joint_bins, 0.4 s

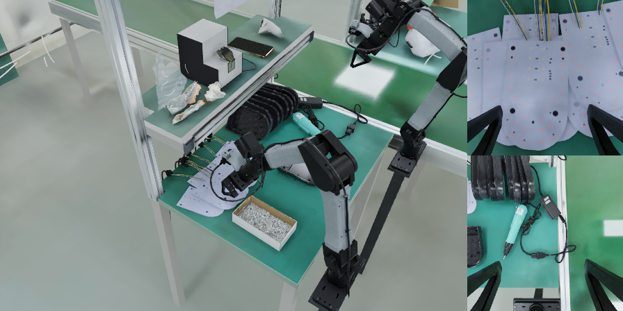R joints -12 78 98 -83 -7 -11, 281 -352 302, 46 3 -89, 1 -100 -2, 98. L joints -16 108 64 -14 -9 -9, 434 211 43, 54 0 -84, -7 -100 -5, 97. Camera -85 952 1059, 41 -59 -70, -82 -58 0

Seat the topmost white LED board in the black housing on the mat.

128 128 128 128 128 128 255 134 135 132 128 132 134 255
